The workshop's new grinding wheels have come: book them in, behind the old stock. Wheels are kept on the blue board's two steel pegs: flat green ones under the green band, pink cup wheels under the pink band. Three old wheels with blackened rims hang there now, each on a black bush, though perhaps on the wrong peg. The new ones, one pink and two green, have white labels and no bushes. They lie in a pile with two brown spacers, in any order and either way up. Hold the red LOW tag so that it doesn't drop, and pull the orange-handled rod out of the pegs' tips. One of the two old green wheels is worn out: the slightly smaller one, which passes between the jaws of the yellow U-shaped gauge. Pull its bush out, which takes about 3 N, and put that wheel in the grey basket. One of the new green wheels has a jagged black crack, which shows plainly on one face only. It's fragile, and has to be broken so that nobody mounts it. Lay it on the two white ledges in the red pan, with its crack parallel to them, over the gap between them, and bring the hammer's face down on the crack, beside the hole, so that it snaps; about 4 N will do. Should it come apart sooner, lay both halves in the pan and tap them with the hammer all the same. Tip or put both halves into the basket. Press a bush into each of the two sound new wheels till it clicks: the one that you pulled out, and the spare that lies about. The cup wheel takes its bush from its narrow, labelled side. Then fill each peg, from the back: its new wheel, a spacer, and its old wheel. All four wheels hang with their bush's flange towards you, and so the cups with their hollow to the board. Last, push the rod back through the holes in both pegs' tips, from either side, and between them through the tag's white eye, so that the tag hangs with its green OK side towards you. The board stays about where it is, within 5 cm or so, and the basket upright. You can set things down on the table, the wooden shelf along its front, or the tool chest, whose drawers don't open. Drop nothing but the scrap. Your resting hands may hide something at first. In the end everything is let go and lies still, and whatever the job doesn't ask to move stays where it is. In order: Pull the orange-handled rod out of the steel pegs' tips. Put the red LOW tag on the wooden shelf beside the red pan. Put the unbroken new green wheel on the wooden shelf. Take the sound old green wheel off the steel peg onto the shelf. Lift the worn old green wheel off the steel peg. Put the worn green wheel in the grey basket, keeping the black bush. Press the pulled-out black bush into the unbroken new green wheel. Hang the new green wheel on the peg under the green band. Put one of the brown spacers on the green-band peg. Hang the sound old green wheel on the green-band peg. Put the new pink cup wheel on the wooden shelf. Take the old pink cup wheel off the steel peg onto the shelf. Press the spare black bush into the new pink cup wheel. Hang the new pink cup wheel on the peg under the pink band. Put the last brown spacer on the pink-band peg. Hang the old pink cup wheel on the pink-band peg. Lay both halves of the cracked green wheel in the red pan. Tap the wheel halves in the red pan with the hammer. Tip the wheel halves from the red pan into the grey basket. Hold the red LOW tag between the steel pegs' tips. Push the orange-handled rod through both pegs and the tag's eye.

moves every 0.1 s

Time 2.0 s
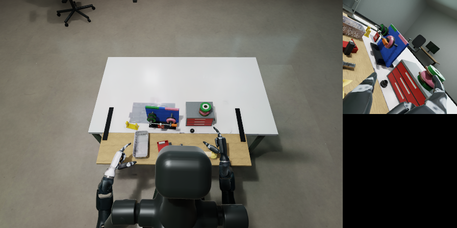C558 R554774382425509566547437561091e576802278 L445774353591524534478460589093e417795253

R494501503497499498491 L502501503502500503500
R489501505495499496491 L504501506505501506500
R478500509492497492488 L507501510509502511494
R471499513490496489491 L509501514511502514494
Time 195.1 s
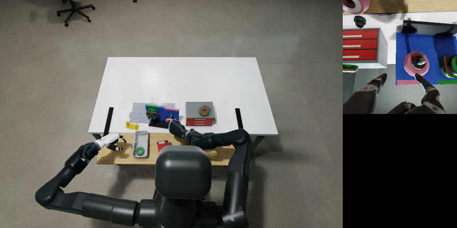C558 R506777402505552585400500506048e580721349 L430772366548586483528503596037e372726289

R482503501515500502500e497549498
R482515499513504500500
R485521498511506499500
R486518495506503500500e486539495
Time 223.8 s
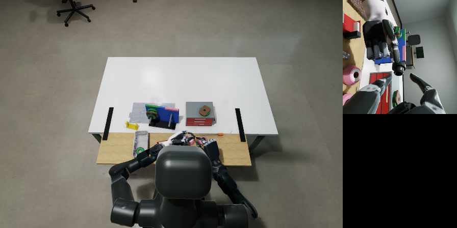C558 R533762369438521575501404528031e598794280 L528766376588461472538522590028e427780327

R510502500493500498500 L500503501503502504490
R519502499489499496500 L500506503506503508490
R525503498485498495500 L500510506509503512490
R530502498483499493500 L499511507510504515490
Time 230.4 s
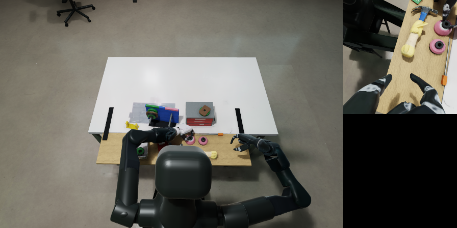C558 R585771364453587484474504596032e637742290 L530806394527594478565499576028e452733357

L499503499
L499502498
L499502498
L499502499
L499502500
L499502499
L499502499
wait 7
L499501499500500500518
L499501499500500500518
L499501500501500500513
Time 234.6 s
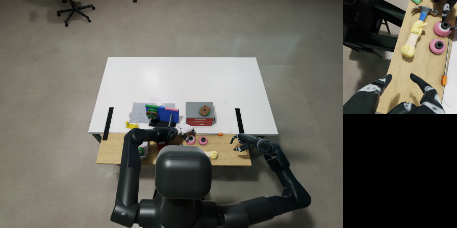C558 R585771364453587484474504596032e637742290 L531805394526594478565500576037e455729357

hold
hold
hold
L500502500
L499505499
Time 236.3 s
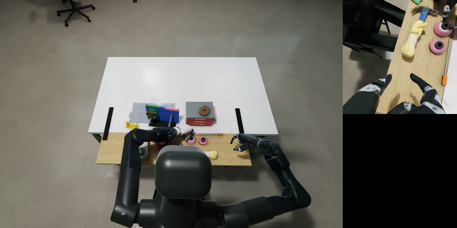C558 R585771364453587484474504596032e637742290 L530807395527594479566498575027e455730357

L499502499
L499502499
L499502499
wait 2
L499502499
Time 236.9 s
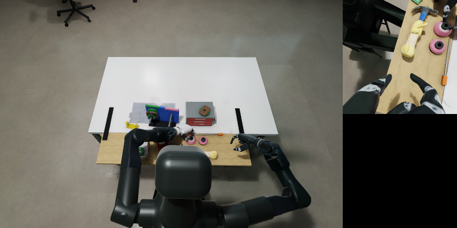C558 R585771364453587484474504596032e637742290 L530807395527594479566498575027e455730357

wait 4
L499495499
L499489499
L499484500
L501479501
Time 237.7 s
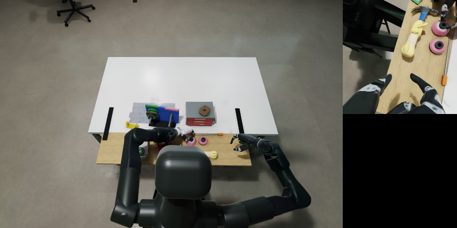C558 R585771364453587484474504596032e637742290 L530806392525594477566501575027e455728358

L502482504
L503484506
L503488505
L503489505
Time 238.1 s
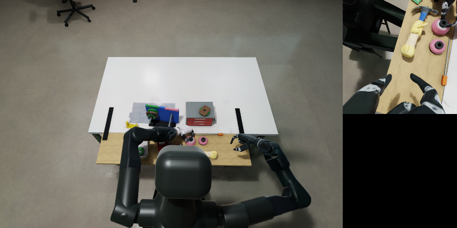C558 R585771364453587484474504596032e637742290 L530805392524594477567502575027e455726358

L503489506
L503489506
L503491504
L503495502
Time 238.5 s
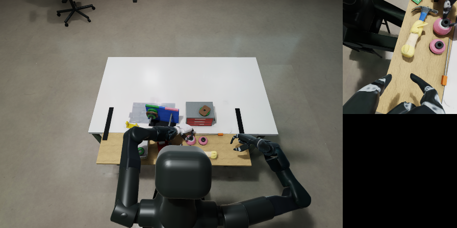C558 R585771364453587484474504596032e637742290 L530803393525594478566500575027e455726358

L502497501
hold
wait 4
L500504500
L500507500
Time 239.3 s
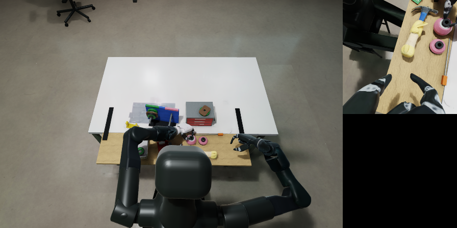C558 R585771364453587484474504596032e637742290 L530802393526594478566499575027e455725358

L500513499
L499516498
L499514498
L501512497
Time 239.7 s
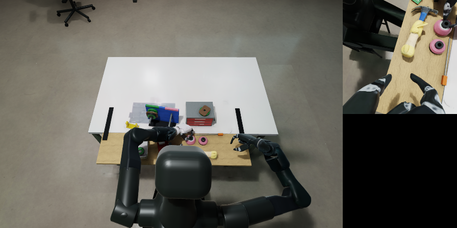C558 R585771364453587484474504596032e637742290 L530805394527594478565499576027e455728358

L500511498
L500510498
L500507497500501501523
L500505497500501501523
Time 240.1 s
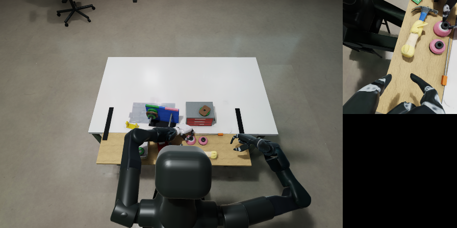C558 R585771364453587484474504596033e637742290 L530807395527594478565498576032e455730357

L500505497500501501517
L500505497
L500505497
L499504497
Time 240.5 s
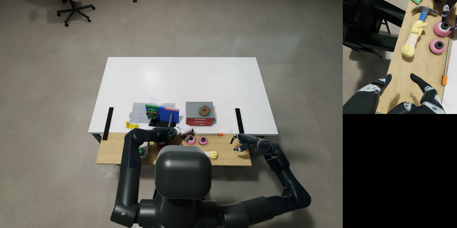C558 R585771364453587484474504596033e637742290 L530806395527594479566498575038e455730357

L499504497
L501502497
L503500497
L505499496
L506498495
L505498495
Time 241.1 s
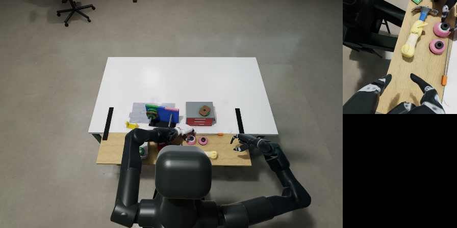C558 R585771364453587484474504596033e637742290 L531806394527594480566498575038e456729357

L504498496e506494501
L502498498e505494501
L501498499
L501498499
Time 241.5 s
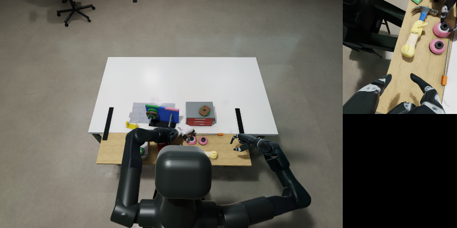C558 R585771364453587484474504596033e637742290 L532806394526594479566498575038e457728358

L501499499
hold
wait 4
L501500500
L502499499
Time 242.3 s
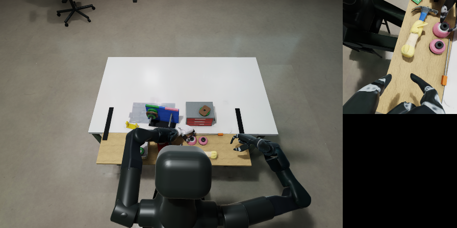C558 R585771364453587484474504596033e637742290 L532806393526594479566498575038e457728358

L502500499
L502501500
L502501501
L501502502
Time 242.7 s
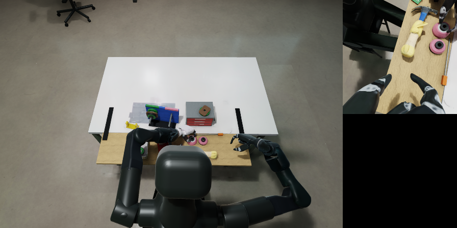C558 R585771364453587484474504596033e637742290 L533806392526594478566499575038e458728357

L500502503
L499502502
L499503501501499500460
L498502501501499500460
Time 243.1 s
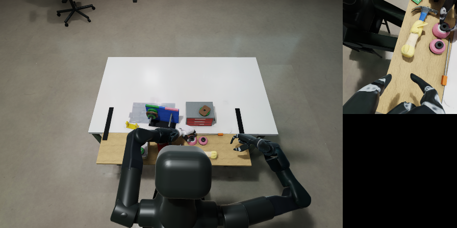C558 R585771364453587484474504596033e637742290 L533807393527594479566498575029e458729357

L498502502501499500478e503498500
L498502502500499500478e503498500
L498502502501500501478
L498502500
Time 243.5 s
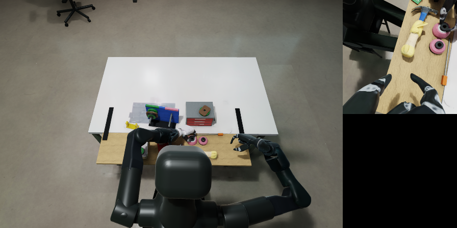C558 R585771364453587484474504596033e637742290 L534807393527594479566497575029e459728357

L498502500
L498501501
L498501501
L498501501
L498501501
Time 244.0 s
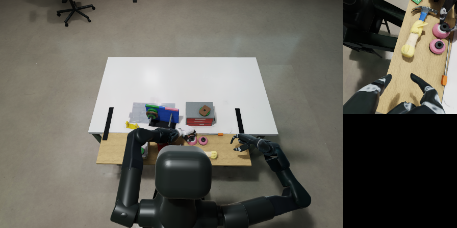C558 R585771364453587484474504596033e637742290 L534807393528594479566497575029e459728357

L498501501
L498501501
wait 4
L499496500
L499491500
L498481501501501499490
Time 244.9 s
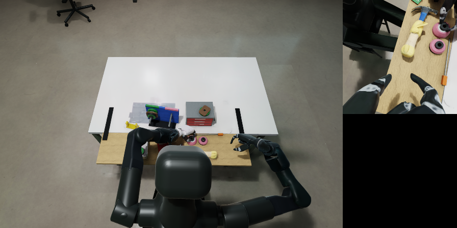C558 R585771364453587484474504596033e637742290 L533807392526594479566498575029e459727358

L500472499502502497490
L497468501508505494490
L495468503513507492490
L490473501514508491490
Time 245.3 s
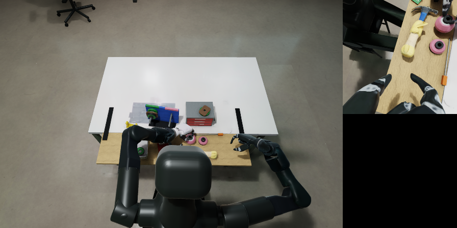C558 R585771364453587484474504596033e637742290 L529799392529595488571487569029e453722358

L488478499515508491490
L487480499516507490490
L487482498516507490490
L486484498516506490490
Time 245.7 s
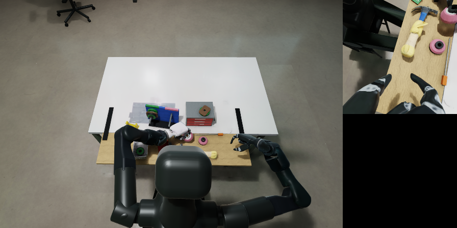C558 R585771364453587484474504596033e637742290 L523793392540592506575464556029e444722357

L486485498516505490490
L486485498516504491490
L487485499517503492490
L487484499518502492490
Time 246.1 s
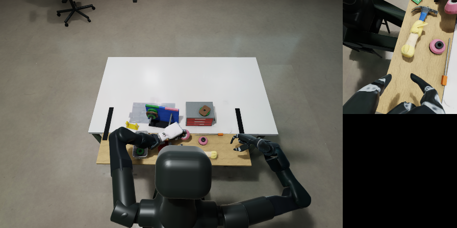C558 R585771364453587484474504596033e637742290 L517790391549583525573445540029e436726356

L487485498518502493490e474519491
L487486498518502494490e472522489
L486485501517500492490
L487484501518500494490
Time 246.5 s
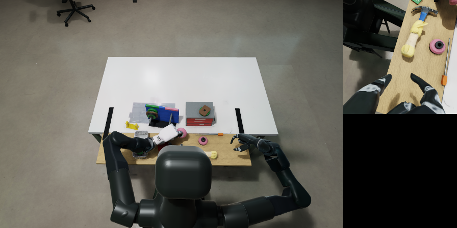C558 R585771364453587484474504596033e637742290 L511787390556571543570432522029e428733352

L488484500519501496490
L488484500519501497490e472525483
L488485500519501498490e462540473
L482485505518497497490
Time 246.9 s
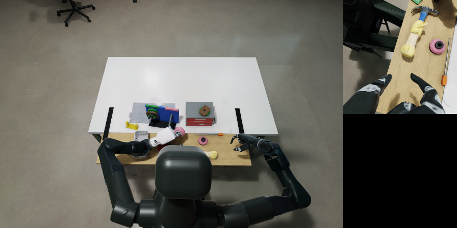C558 R585771364453587484474504596033e637742290 L509783388559558556570428500029e420741348

L480486505518496497490
L483486503517495500490
L484486504515494502490
L483484504514492504490
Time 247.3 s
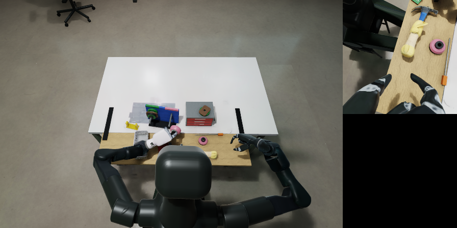C558 R585771364453587484474504596033e637742290 L502780390553543573573434486029e410753337

L484483502515491507490e482522473
L485483501514491507490
L485485501513491506490
L489489503511493505490e494514485
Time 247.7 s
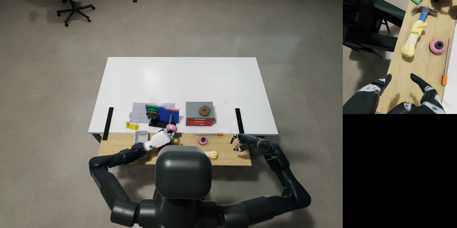C558 R585771364453587484474504596033e637742290 L497777390539532586582446483029e405759330

L492493506507495502490
L494496506505497501490
L496497506504499501490
L497498508e504515491
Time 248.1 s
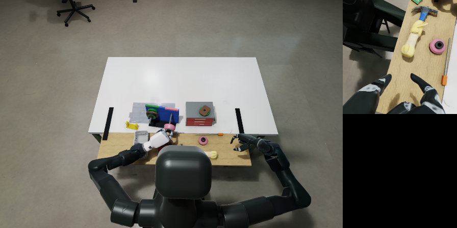C558 R585771364453587484474504596033e637742290 L495777391535529589585450483029e404762327

L498496507e505519489
L499495504
L499494503
L500493502
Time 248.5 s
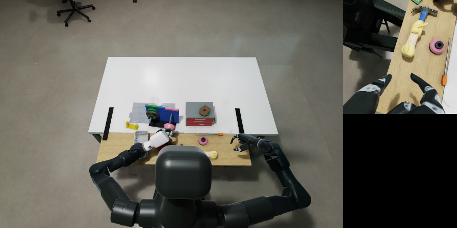C558 R585771364453587484474504596033e637742290 L494778392535529589584449484029e405767324

L500493502
L500493502
L500494502
L500496501
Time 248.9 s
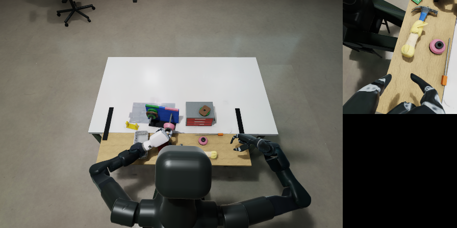C558 R585771364453587484474504596033e637742290 L494777392535528589584449483029e405767324

L500498501
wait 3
L500500502
L501502503
L501505506501500500490e509514495
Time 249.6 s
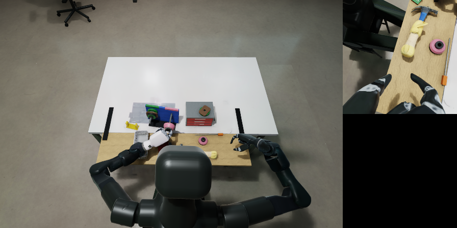C558 R585771364453587484474504596033e637742290 L494777393536527589584450482029e406767324

L501506508e512519494
L499509508
L498512506
L498510506
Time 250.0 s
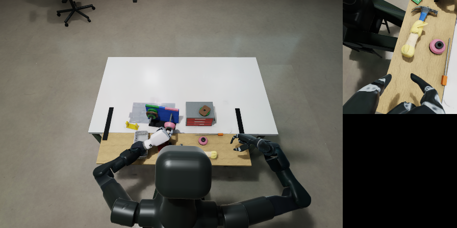C558 R585771364453587484474504596033e637742290 L495780396536527589584449482029e409772323

L498507505e509515493
L499506504e511517492
L499508504498499498490
L498507503
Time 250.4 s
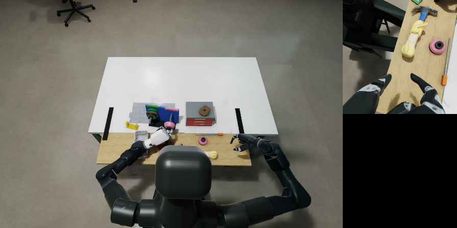C558 R585771364453587484474504596033e637742290 L495782397536527590584449482029e412776322

L499505502
L499504502
L500503501e505508496
Le505507496
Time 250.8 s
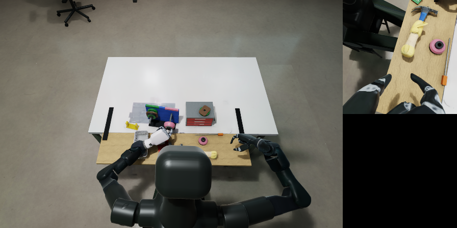C558 R585771364453587484474504596033e637742290 L495783398536527589584450482029e413777321

hold
hold
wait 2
L499501502
L499502505501500500490
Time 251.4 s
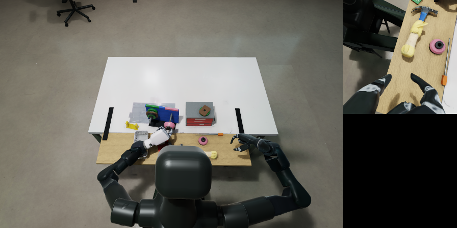C558 R585771364453587484474504596033e637742290 L494784398536527589584449482029e414778321

L499502506
L500500506
L501497506
L501497507e507504502
